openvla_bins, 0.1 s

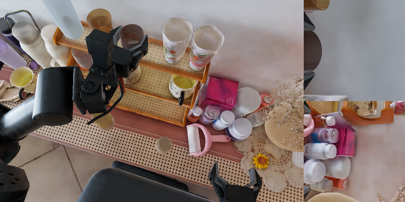R 253 191 606, 15 -81 56, 99 14 -5, 104. L -52 -182 537, 38 -82 44, 92 37 -11, 68. Camera 814, 0 -32 -95

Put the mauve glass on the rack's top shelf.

128 128 128 128 128 128 252 129 127 129 127 128 128 121
